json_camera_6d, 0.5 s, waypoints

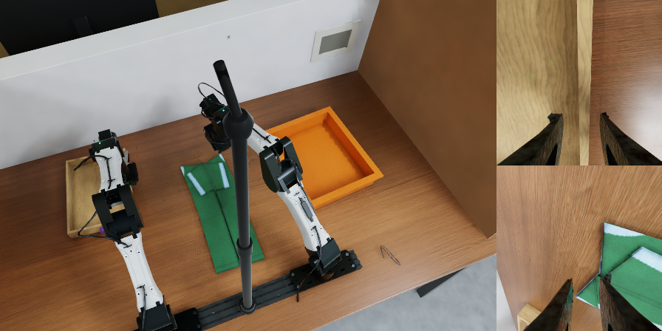R -119 -73 1361, -25 31 92, 55 82 -13, 19. L -417 71 1324, -2 49 87, 96 -23 15, 34. Camera 1187, 0 -54 -84
{"right": {"position": [-0.119, -0.073, 1.361], "rotation": [0.795, -0.473, 0.379, 0.553, 0.823, -0.131], "gripper": 0.019}, "left": {"position": [-0.417, 0.071, 1.324], "rotation": [-0.270, -0.842, 0.466, 0.963, -0.227, 0.147], "gripper": 0.034}}

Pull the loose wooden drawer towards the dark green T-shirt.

{"right": {"position": [-0.119, -0.073, 1.361], "rotation": [0.795, -0.473, 0.379, 0.553, 0.823, -0.131], "gripper": 0.019}, "left": {"position": [-0.416, 0.074, 1.330], "rotation": [-0.267, -0.838, 0.476, 0.964, -0.227, 0.140], "gripper": 0.000}}
